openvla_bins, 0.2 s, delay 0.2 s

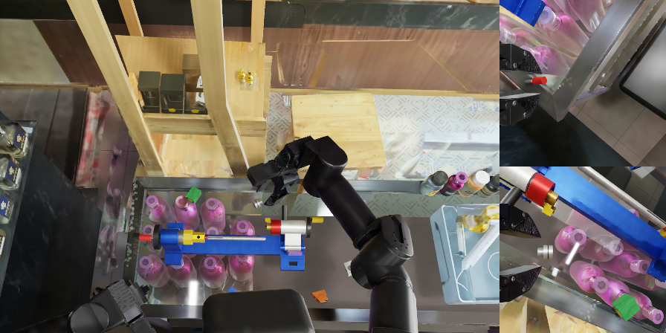R 45 87 1352, -33 51 80, -47 -82 33, 40. L -315 354 1233, -15 21 97, -83 51 -24, 27. Camera 1342, 2 -39 -92

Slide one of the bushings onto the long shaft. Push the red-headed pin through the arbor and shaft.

125 134 137 128 128 128 100 127 129 138 127 128 126 69
